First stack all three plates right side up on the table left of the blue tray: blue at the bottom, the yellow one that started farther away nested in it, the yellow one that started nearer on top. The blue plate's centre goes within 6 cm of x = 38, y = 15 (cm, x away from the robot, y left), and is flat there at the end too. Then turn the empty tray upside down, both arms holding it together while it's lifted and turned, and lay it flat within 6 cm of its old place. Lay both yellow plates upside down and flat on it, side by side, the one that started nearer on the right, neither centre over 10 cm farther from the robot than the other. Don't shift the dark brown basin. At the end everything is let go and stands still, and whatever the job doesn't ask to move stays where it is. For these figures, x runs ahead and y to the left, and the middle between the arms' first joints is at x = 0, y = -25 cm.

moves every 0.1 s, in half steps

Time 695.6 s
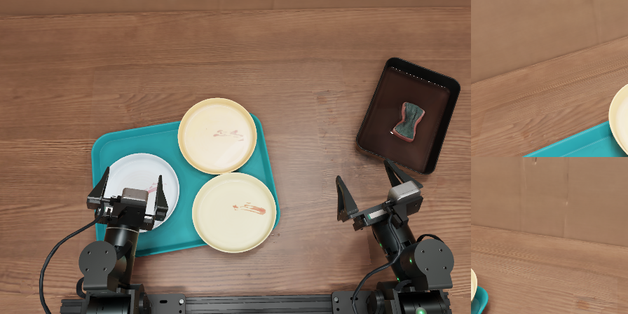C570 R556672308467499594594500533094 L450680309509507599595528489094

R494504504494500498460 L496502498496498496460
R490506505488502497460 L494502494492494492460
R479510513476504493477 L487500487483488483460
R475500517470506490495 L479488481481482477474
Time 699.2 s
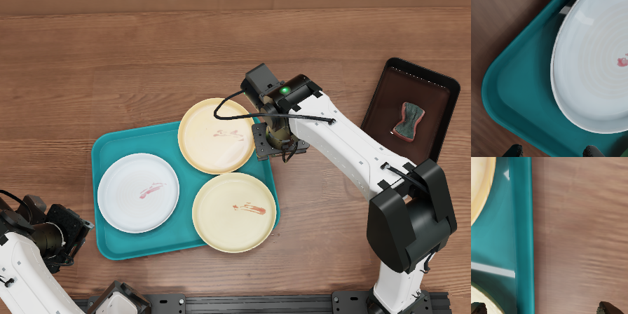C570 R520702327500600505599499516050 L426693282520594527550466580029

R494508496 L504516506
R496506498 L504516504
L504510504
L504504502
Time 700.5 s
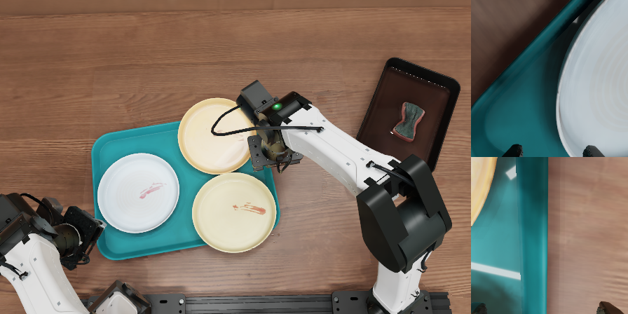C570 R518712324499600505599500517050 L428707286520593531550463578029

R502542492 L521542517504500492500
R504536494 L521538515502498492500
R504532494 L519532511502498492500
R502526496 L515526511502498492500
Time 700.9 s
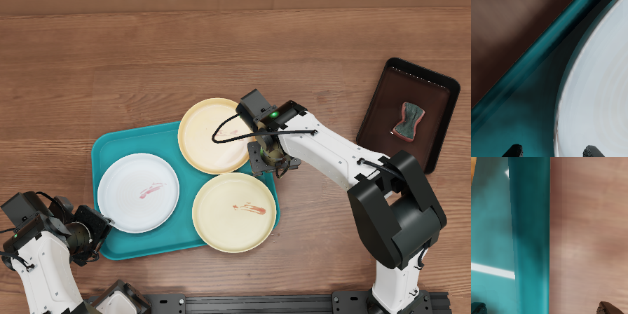C570 R518718323500600504599500516050 L430714288521592532550462578029

R502518496 L514518509502498494500
R502514498 L512514509
R504514500 L512512509
R504514500 L512514509
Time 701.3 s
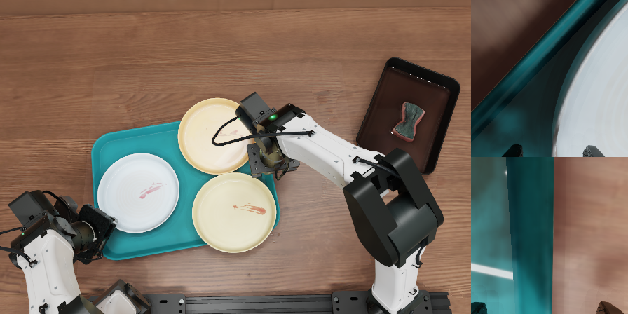C570 R518721323500600504599500516050 L431717289521592533549461578029

R504516498 L512514507
R504514500 L510514507
R504510500 L508510504
R504506498 L508504502
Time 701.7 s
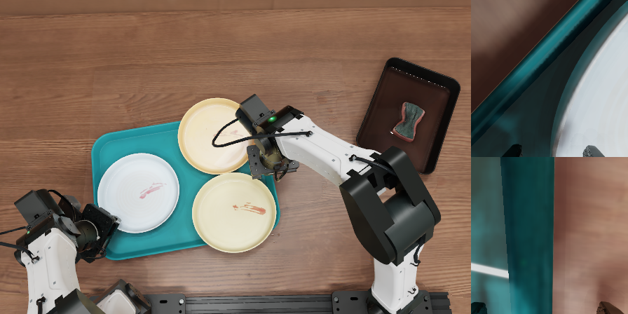C570 R518722323500600504599500516050 L432719290522592533549461578029

R504502500 L506500500
R504502500 L504500502
R504502500 L504500502
R504502500 L504500502
L504498502
L504498502
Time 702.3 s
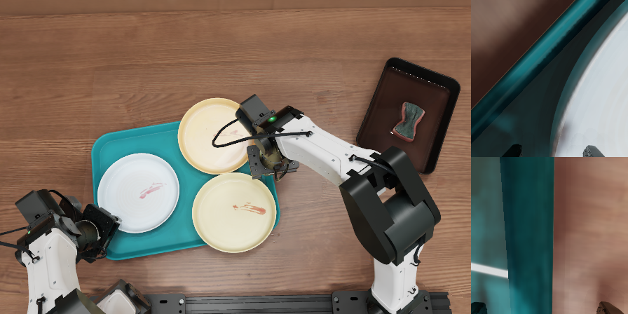C570 R518723323500600504599500516050 L432719290522592533549460578029

hold
hold
hold
hold
hold
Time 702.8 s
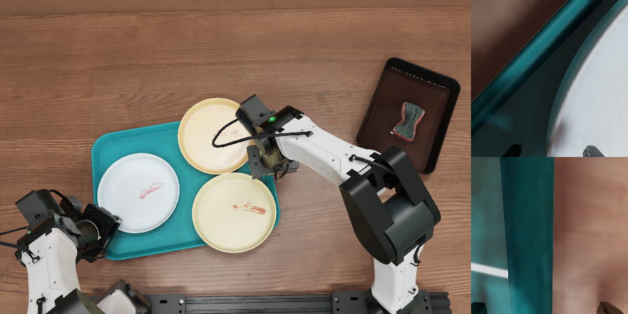C570 R518723323500600504599500516050 L432719290523592533548460578029

L500500500500500500471
L500500500500500500471
L500500500500500500492
hold
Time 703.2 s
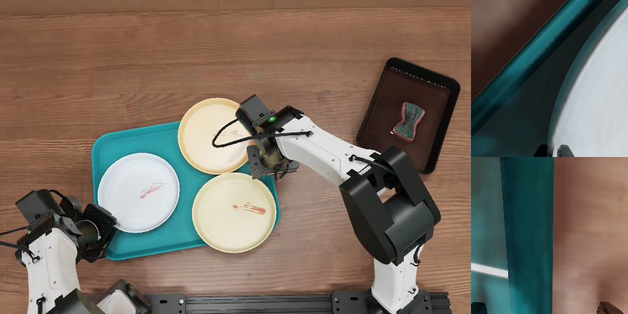C570 R518723323500600504599500516050 L432719290523592533548460578005

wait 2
L492474506504500502496
L485448509506500504496
R504498498 L475420519508498506496
R504494498 L462402532511500511496
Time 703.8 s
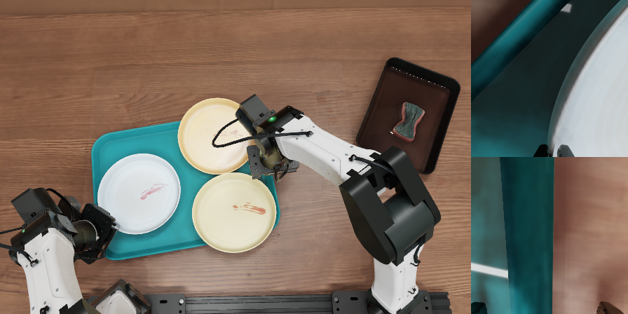C570 R518723323500600504599500516050 L433713289525592531548461579005

R506494498 L462418532513500511496
R516490499 L446438539512498509496
R526486499 L431452544508496506496
R530486498 L433460544508498506496
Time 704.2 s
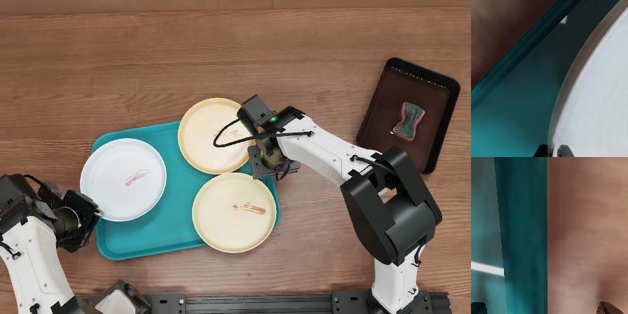C570 R519723323499600503599500516050 L426705295522592534547460579005

R540486500 L429468546508498504496
R550486505 L423472548506498504496
R554486507 L419474552506498504496
R564488508504498494500 L417478553506498504496
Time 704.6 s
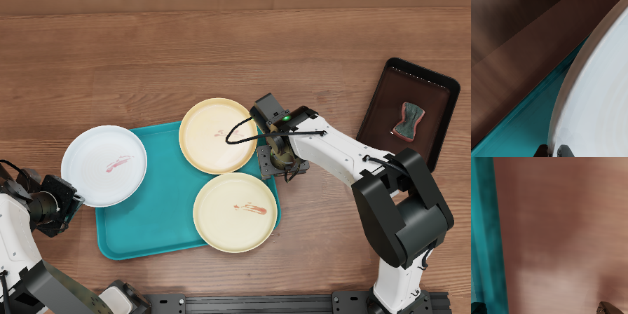C570 R523722322496600501599503515050 L416703301522592534546460580005

R568490510504498492500 L415482553506498504496
R568490510504498492500 L419486550506498504496
R559490511505496490500 L417490549506498504496
R551490511507496490500 L413492551506498504496
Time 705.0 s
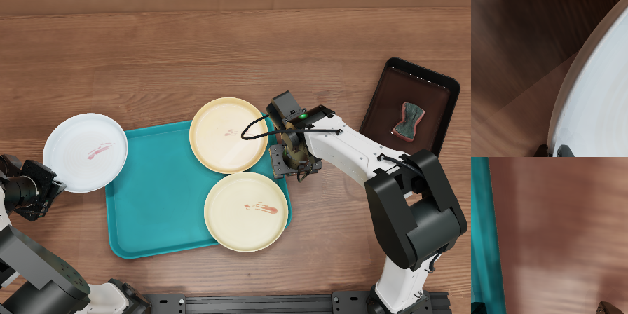C570 R529722322495600500599505515050 L405704309521592534544460580005

R545488511507496490500 L417494547506498504496
R540488508507498490500 L417500547506498504496
R535488510507498488500 L415502547506496504496
R532488510507498488500 L426502540506496504496
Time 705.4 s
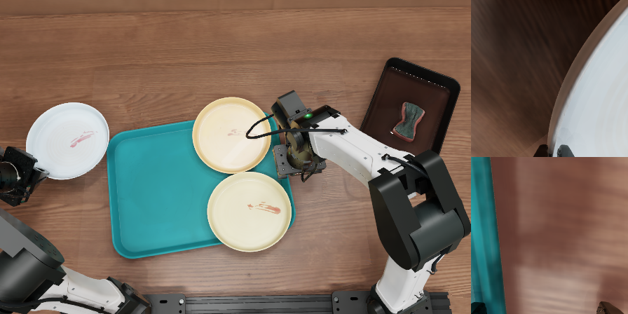C570 R531722322495600500599505515050 L394707316521592534543460581005

R528476510507498488500 L440518529
R527462512507498488500 L451532523504500502496
R527432516509498490500 L463536514
R523402525510498493500 L474530507
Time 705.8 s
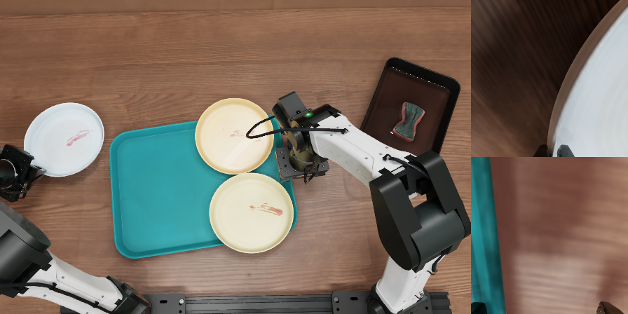C570 R534721319499600495599501515050 L390713319521592534542460582005

R514404539516498497500 L478512505
R517398551522498501500 L484506499
R531398546518498501500 L490506495
R534404544516498503500 L490506493
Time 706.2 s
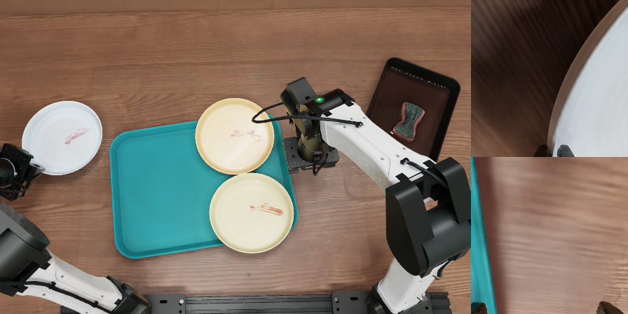C570 R538711322501600496599500514050 L388714320520592535543460581005

R531410546518496503500 L490506493
R530418540518494503500 L490506493
R530424534516494503500 L490506493
R526428532516494503500 L492504496
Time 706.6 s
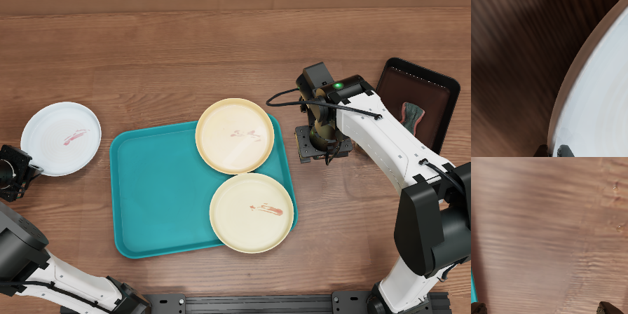C570 R542705325501600497599500514050 L388714320520592535543460581005

R522432531516494503500 L496502498
R517438527516494503500
R515440525516496503500
R513440523516496501500
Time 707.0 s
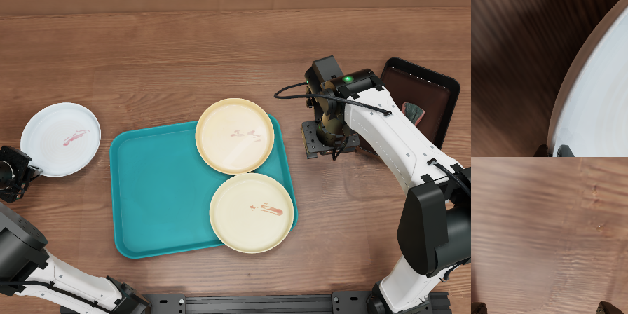C570 R545703326500600497599500514050 L387714320520591535543459581005

R515438525516496501500
R515438525516496503500
R515440525516496503500
R511444521516496501500
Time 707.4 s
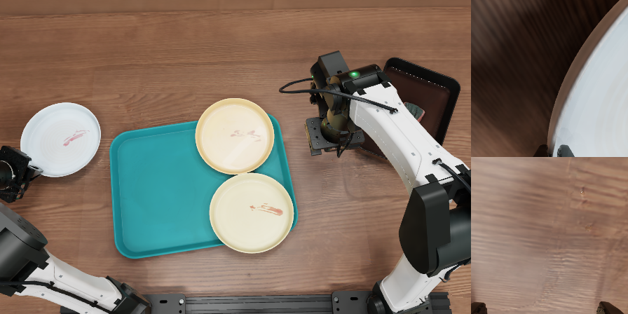C570 R547701327500600497599500515050 L387714320520591535543459581005

R507448518516496501500
R505450518514498501500
R505450518514498501500
R505452518516498501500
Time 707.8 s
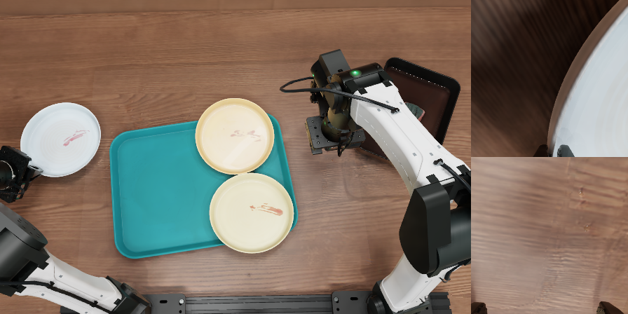C570 R547699328500600498599500515050 L387714320520591535543459581005

R505454516514498501500
R505462514512498501500
R505476510508498500500
R504492504
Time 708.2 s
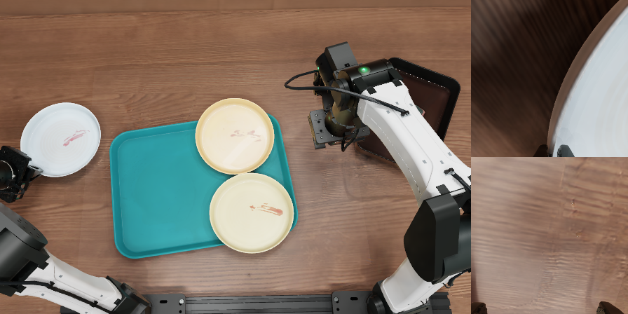C570 R547694330499600504599500516050 L387714320520591535543459581005

hold
hold
hold
hold
L500504500
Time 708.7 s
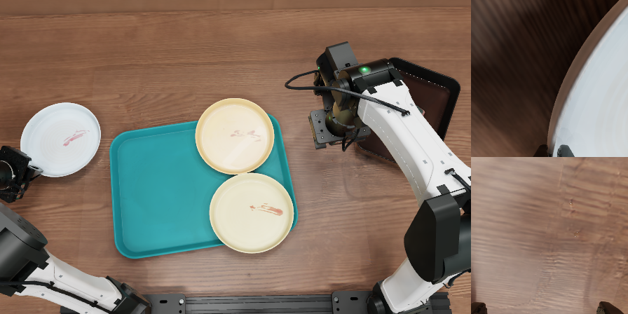C570 R547694330500600504599500516050 L387714320520591535543459581005

L500510500
L500522498
L504532494498498498496
L506534492496498496496
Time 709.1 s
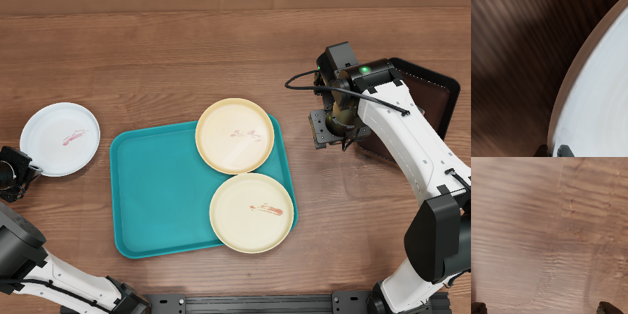C570 R547694330500600504599500516050 L386717320519591537543459580005

L509528490496498496496
L506516494
L506508494
L506506494498498498520
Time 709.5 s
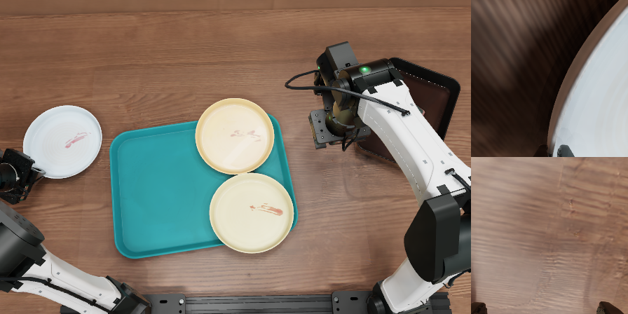C570 R547694330500600504599500516050 L386719320519591536543459580008

L506506494498498498520
L506506494496498498514
L504504494
L502502496
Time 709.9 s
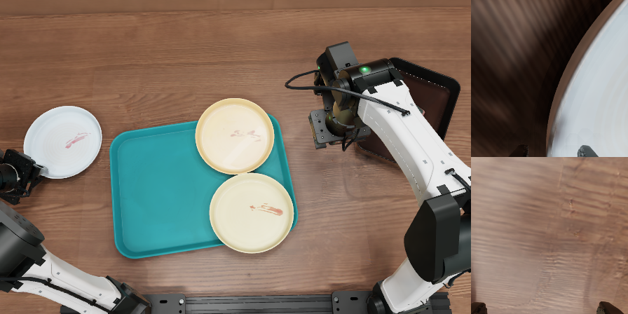C570 R547694330500600504599500516050 L387720320520591536542459581024

L502502496
L498476500500502502500
L492452506504502506500
L482422503506502508500
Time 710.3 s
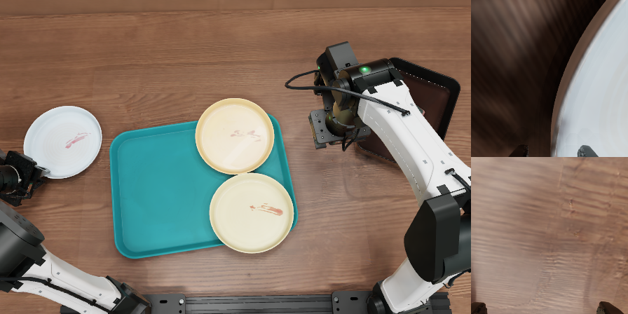C570 R547694330500600504599500516050 L389719318523591533541460582024

L470392502509502513500
L453366489513502517500
L445356477515504519500
L449378477513506517500
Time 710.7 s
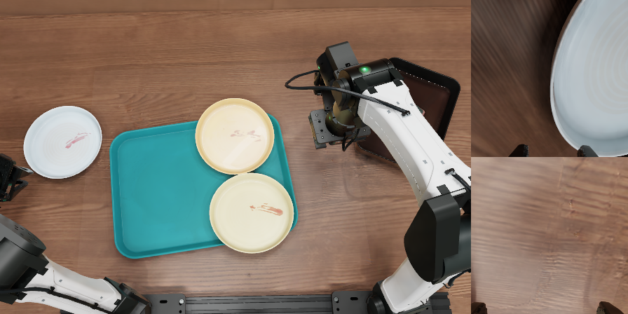C570 R547694330500600504599500516050 L385704313523592533538460583024

L459400484513508517500
L474432499513508515500
L482450507511508515500
L485456511511506513500
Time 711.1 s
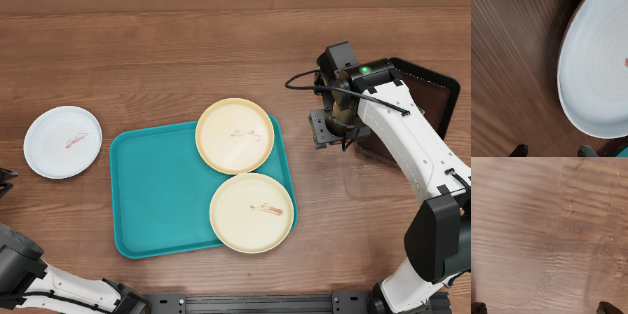C570 R547694330500600504599500516050 L382699311522592534540460583024

L487456511511506513500
L487458511511504513500
L487458511509504513500
L489464509509502511500
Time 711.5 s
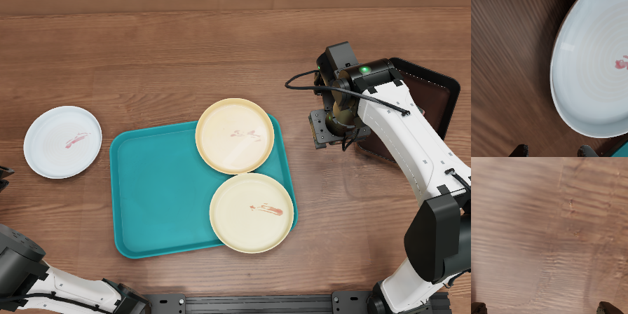C570 R547694330500600504599500516050 L381696312519591536543459581024

L494478506506502506500
L498492502
hold
hold
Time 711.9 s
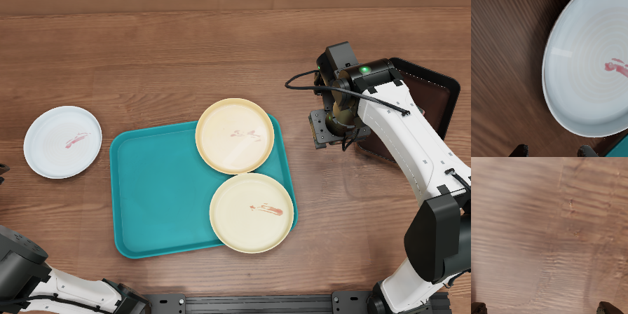C570 R547694330500600504599500516050 L380693312517591538544458579024

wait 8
L500504500
hold
L500504500
hold
hold
hold
L520502499
L538502498500502500500
L570502496500504498500
L588496497502506500500
L596490503504508502500
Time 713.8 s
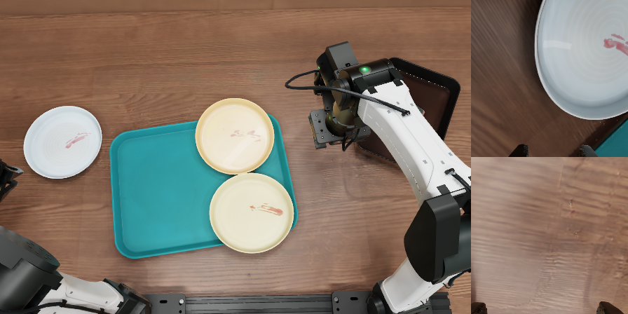C570 R547694330500600504599500516050 L389694311518591538545458579024

L598490504504508502500
L600496500502506500500
L602500498500506500500
L600500498502504500500
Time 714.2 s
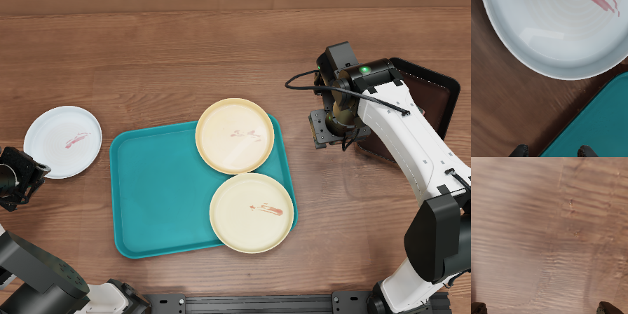C570 R547694330500600504599500516050 L404692312519590539550457575024

L598500496500504500500
L597502493500504500500
L595504493
L595506491498502500500
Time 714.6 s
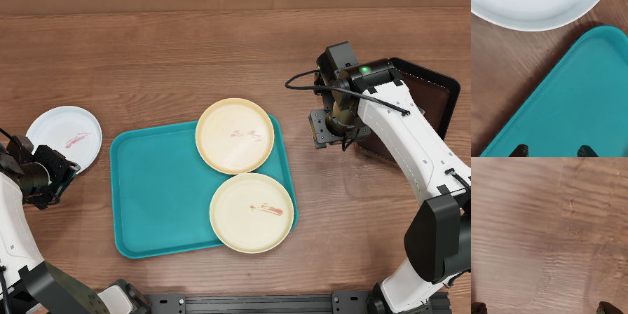C570 R547694330500600504599500516050 L419691312521589540554455571024

L593508489498502502500
L591510489
L589510487496500502500
L585510487496498502500
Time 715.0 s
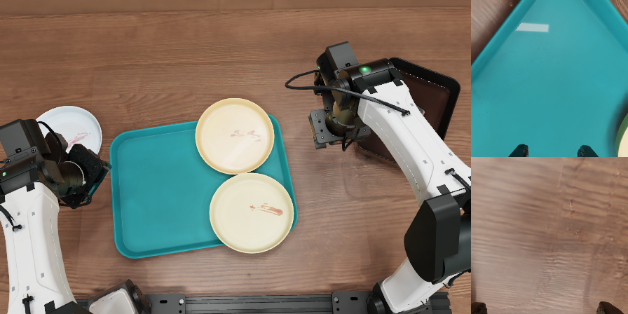C570 R547694330500600504599500516050 L435690312523589540558454568024

L585512487496498502500
L585512487496498504500
L581514487496496504500
L579514486498496504500
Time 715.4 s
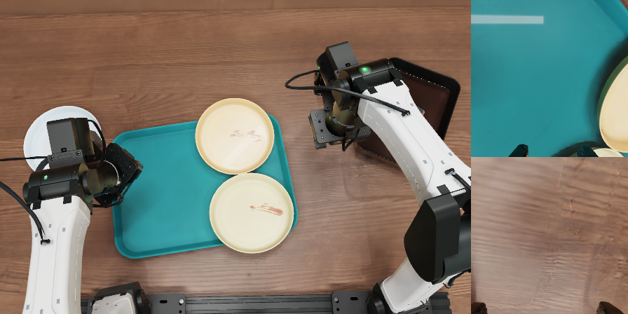C570 R547694330500600504599500516050 L451689312525588540561453564024

L577516486498494504500
L575514486498494504500
L573516488496494506500
L567518490498494506500
